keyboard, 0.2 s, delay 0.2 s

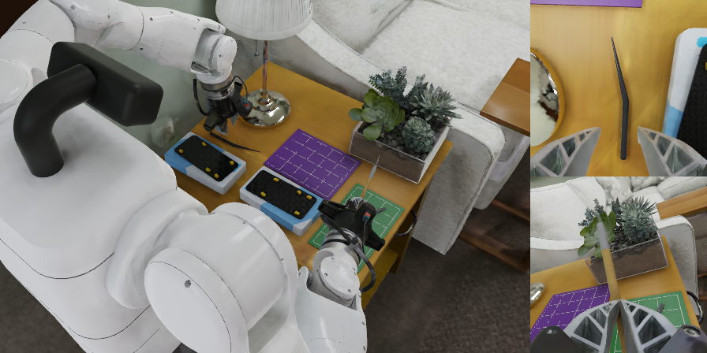R 200 939 705, 34 32 88, 82 36 -45, 8. L -90 1014 1011, 10 98 18, -50 21 -84, 31. Camera 1089, 0 77 64, 100 0 0

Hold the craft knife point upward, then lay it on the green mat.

R> a1 f17 s3 k4 e2 j2 x8 L> x1
